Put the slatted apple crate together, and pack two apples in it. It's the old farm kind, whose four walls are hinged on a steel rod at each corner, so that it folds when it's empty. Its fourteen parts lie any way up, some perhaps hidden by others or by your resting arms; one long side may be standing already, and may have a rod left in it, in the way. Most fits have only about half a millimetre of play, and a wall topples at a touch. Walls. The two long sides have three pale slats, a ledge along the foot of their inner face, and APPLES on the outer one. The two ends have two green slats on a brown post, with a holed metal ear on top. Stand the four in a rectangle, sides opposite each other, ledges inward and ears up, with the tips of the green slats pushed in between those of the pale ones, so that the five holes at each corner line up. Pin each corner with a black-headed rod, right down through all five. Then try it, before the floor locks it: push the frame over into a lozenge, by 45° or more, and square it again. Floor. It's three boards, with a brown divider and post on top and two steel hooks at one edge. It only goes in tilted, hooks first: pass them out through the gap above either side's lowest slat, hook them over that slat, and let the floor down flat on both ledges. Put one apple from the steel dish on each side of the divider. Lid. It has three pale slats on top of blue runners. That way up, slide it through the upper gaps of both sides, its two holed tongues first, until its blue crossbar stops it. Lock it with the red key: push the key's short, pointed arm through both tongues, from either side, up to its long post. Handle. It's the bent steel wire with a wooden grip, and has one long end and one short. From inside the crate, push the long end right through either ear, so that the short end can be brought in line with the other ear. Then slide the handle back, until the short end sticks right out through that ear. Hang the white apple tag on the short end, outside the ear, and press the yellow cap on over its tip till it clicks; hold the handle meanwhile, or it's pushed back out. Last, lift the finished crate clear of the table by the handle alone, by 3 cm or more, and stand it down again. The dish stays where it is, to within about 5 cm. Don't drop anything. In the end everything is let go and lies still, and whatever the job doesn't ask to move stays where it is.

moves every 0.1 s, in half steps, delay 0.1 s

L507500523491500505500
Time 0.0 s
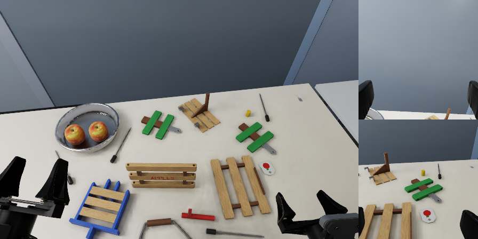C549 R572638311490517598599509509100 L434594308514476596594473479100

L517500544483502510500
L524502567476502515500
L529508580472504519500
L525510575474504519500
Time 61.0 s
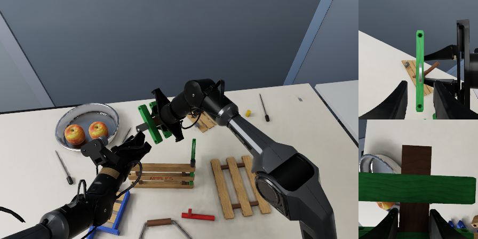C549 R480643370446577533543559432030 L470632349525521595577436493028

hold
L504502517
L509506527
L508506531
L509504527
L505502525
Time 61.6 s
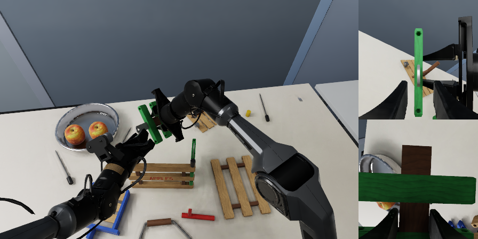C549 R480643370446577533543559432030 L472633353526521594577436493028

L503502523
L500500516
L498500516
L500500516
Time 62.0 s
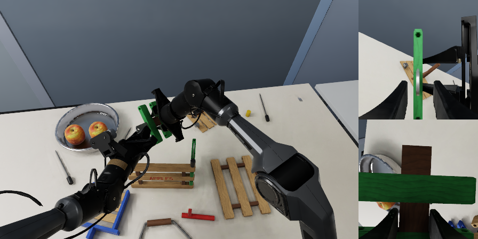C549 R480643370446577533543559432030 L473634356526521594577436493028

L500500518
L500500516
L499498512
L497498506
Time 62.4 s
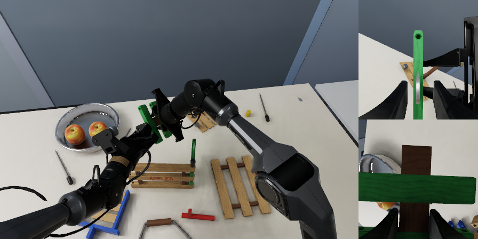C549 R480643370446577533543559432030 L474634358526521594577436493028

L496498504
L496498504
L496498504
L496496502
L496496502
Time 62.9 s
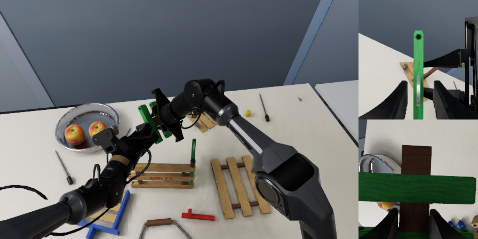C549 R480643370446577533543559432030 L474634358526521594577436493028

hold
hold
hold
hold
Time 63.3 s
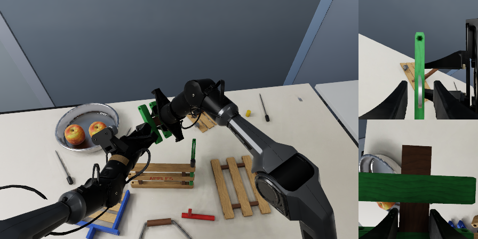C549 R480643370446577533543559432030 L473634359526521594577436493028

L500498500500500500473
L500498500500500500473
L500498500500500498486
hold
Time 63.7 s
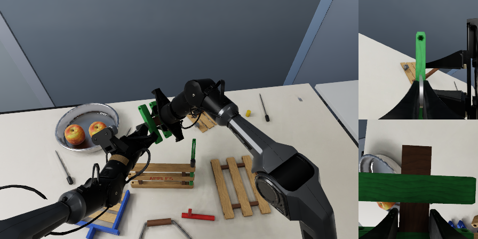C549 R480643370446577533543559432030 L473634359526521594577436494003

hold
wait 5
R500500500500500500515
R500500500500500500515
R500500500500500500510
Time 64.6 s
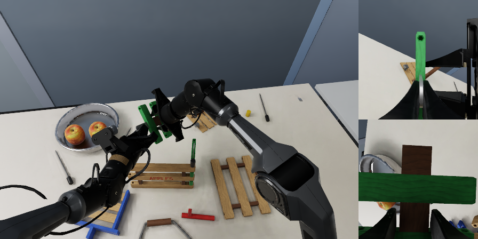C549 R480643370446577534543560432043 L473634359526521594576436494003

hold
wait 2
R511488493
R522474486
R531462479
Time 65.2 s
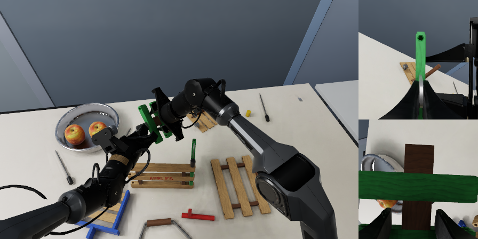C549 R480641370446577534543560433044 L473634359526521594576435494003

R537462476
R530480485
R521500492
R511512495
